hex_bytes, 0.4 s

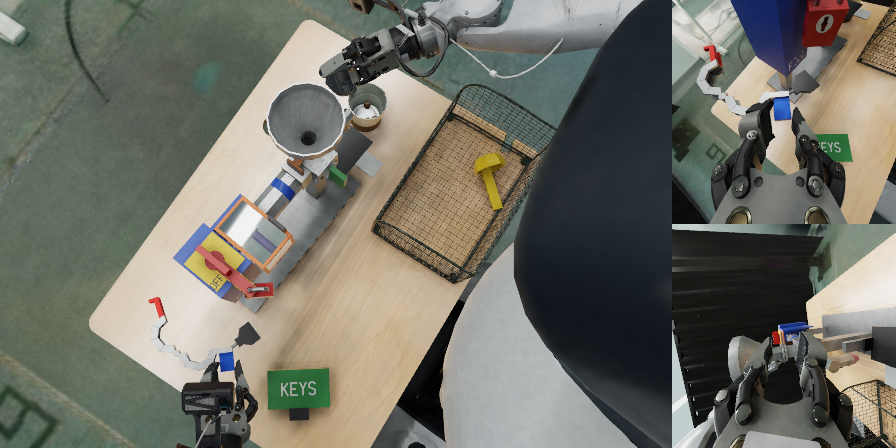R -13 808 405, -92 24 -31, 23 97 8, 34. L -173 904 -51, -9 50 86, 99 11 4, 23. Camera 1107, 0 98 20, 100 0 0

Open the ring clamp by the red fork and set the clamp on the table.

800800800800800800B725B78C79C688E6A36CAFFF
